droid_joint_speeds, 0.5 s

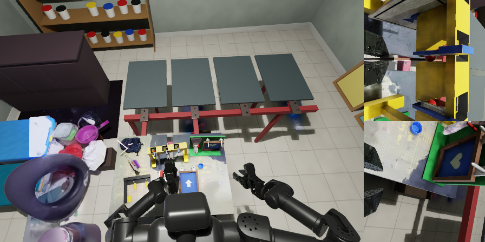R joints -63 -106 101 -136 -81 17 -17, 314 -353 161, 55 17 -82, 30 -96 0, 31. L joints -7 30 -48 -116 54 21 68, 437 93 104, 80 9 -59, 11 -99 0, 4. Camera 66 -2 1351, 48 0 -88, -4 -100 -2

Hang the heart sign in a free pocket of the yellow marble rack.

[0.00, 0.00, 0.00, 0.00, 0.00, 0.00, 0.00, 0.67, -0.02, 0.01, 0.02, -0.08, 0.05, 0.06, 0.06, 1.00]
